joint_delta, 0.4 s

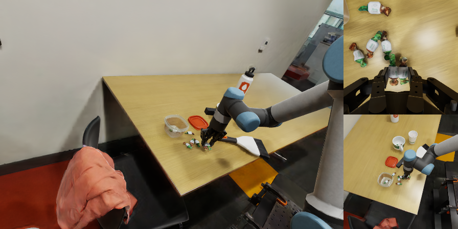R joints -210 -60 119 -148 -90 3, 513 -141 50, 0 1 -100, -54 -84 -1, 34. Camera 296 644 661, 42 -71 -56, -71 -64 29

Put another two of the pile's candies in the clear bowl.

R500497498501500501466
